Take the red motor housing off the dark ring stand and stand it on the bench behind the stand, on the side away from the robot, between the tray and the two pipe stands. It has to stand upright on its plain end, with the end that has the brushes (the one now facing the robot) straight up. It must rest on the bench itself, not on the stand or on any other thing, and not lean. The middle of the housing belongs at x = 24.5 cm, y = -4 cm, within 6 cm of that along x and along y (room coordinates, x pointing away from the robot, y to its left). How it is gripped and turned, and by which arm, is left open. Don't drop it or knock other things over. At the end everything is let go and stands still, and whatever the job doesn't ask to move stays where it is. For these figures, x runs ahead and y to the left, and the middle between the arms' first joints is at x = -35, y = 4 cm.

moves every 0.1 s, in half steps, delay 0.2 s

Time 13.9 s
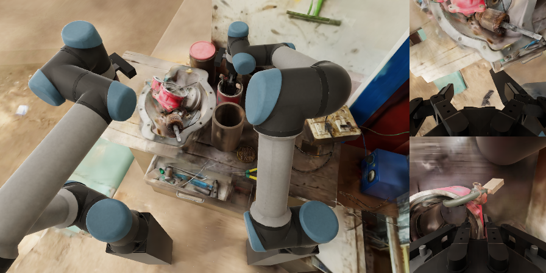C560 R535723449502600499531501595014 L433666374500600503572502431085

R500514500
R500516500
R499518498
R499518498
R500500500
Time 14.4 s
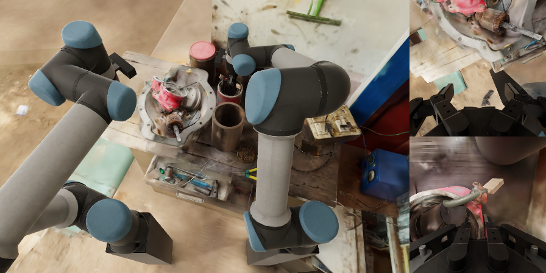C560 R535724449502600500531500595014 L433666374500600503572502431085

hold
hold
hold
R500500500500500500524
R500500500500500500524
R500500500502500499524
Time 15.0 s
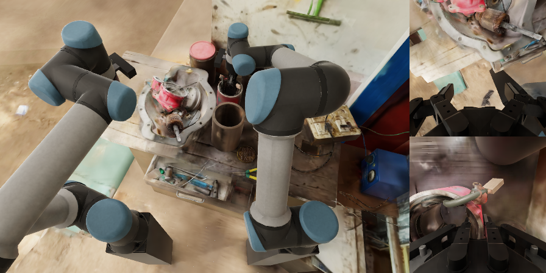C560 R535724449502600499531500595014 L433666374500600503572502431085

R500500500502500499524
R500500500500500500521
R500500500500500500508
hold
hold
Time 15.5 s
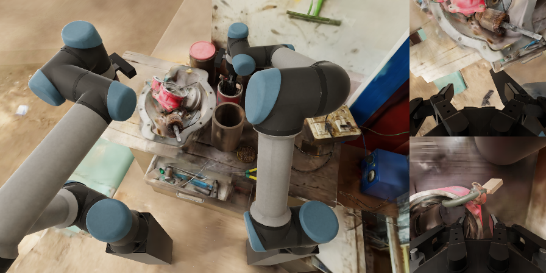C560 R535724449502600500531500595037 L433666374500600503572502431085

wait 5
R500480500
R500460500
R500420500500500500508
R499386503502500499508
R499354503503500501529
R499332503503500501529
R499334503503500501540
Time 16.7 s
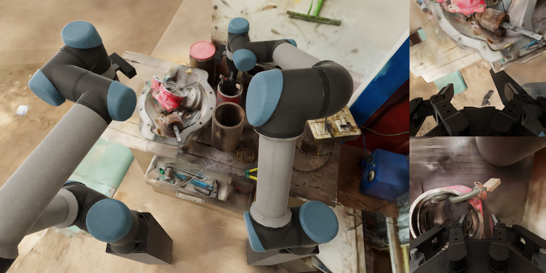C560 R535715449502600499531501595042 L433666374500600503572502431085

R501340502502500499539
R501380502502500499531
R501418502502500499518
R501452502502500499510
R501472502
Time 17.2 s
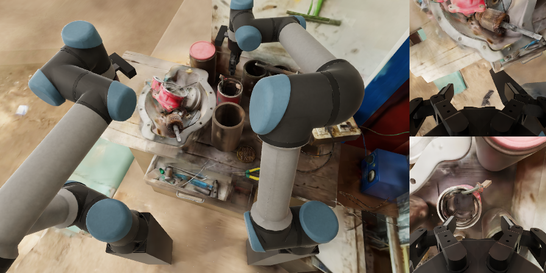C560 R535694449502600499531500595083 L433666374500600503572502431085

R501484502
R501490502
R501494502
R498500501
hold
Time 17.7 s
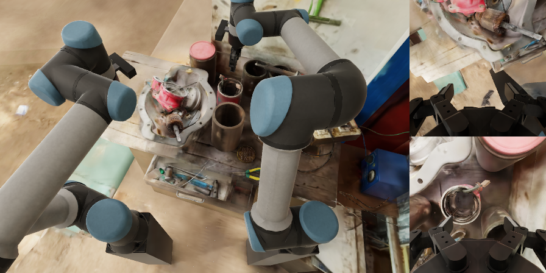C560 R535690449502600500531500595084 L433666374500600503572502431085

hold
R500504500
R500504500
R500504500
R499504498
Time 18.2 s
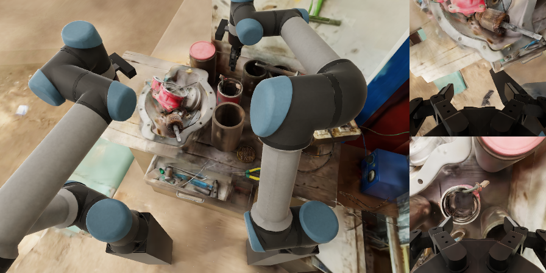C560 R535690449502600500531499595084 L433666374500600503572502431085

R499504498
R499504498
R499504498
hold
hold
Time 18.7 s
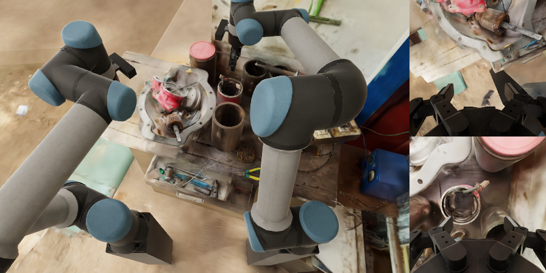C560 R535690449502600500531499595085 L433666374500600503572502431085

hold
hold
hold
hold
hold
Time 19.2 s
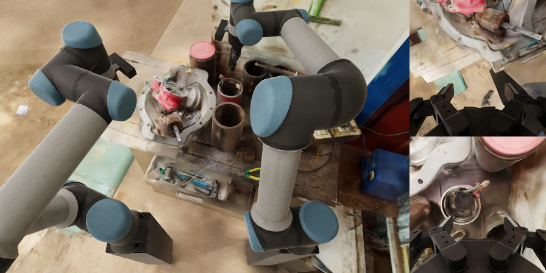C560 R535690449502600500531499595085 L433666374500600503572502431085

done
